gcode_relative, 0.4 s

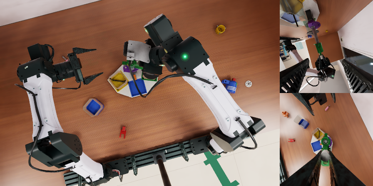R 397 -17 242, 19 48 -86, 93 -36 0, 18. L 441 135 205, 8 -96 -28, 96 -1 28, 84. Camera 263 22 888, 4 -1 -100, -26 -97 0

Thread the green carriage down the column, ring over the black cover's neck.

T1 G91 G1 X-1.3 Y0.2 Z-13.8 A-0.1 B0.0 C-0.3 S15.4
T2 G91 G1 X0.0 Y0.0 Z0.0 A0.0 B0.0 C0.0 S84.0
